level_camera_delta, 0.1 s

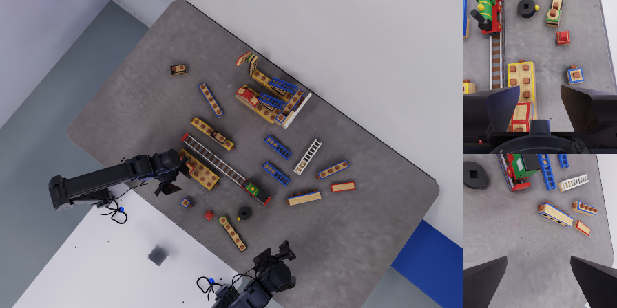R 154 1343 -150, 34 76 55, 69 -60 40, 76. L -181 1361 74, 46 86 -23, -66 15 -74, 49. Camera 1526, -1 99 13, 100 1 0

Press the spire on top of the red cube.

R500500500500500500499 L521502469500499499501
